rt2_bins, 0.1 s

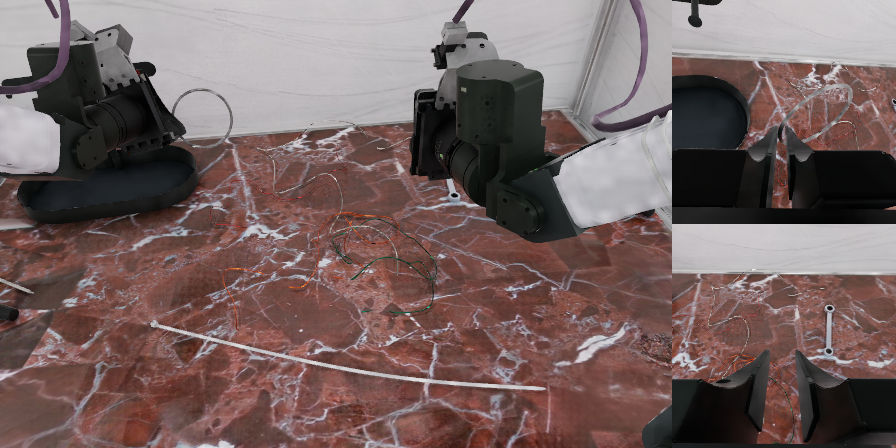R 403 -159 175, 98 8 -17, 8 -100 -4, 26. L 531 188 156, 91 -31 -27, -22 -93 31, 6. Camera -136 -1 522, 75 -5 -66, -10 -99 -4

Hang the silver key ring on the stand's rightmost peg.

0 128 128 127 128 128 128 179 131 139 130 125 122 130 255
